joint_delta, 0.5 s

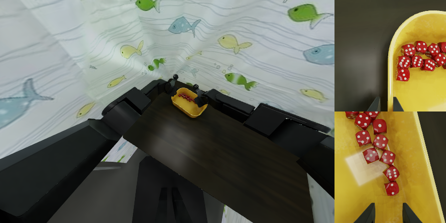R joints -39 34 65 -78 -43 -11 52, 614 -200 52, 44 8 -90, 51 -84 18, 25. L joints 47 1 -44 33 37 -19 -41, 695 -39 50, 32 -50 -80, -66 -73 19, 11. Torso joints 40. Base. Camera 217 24 598, 50 -1 -87, 0 -100 0

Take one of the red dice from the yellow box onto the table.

R497497504512501506499501 L502505498503495509498489 B500500500
